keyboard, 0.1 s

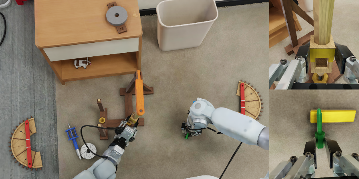R 248 1429 277, -5 99 -13, 96 1 -28, 15. L -1 1333 342, 41 35 84, 84 23 -50, 34. Camera 1443, 0 94 34, 100 0 0

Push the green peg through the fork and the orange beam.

R> r6 x15 L> x34
